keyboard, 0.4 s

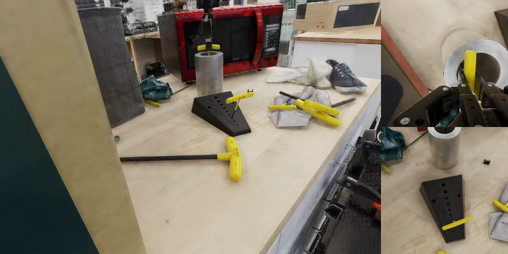R 56 114 764, -1 100 -2, -18 -2 -98, 13. Camera 293, -4 50 87, 100 8 0

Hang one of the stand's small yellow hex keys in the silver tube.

> f2 x13
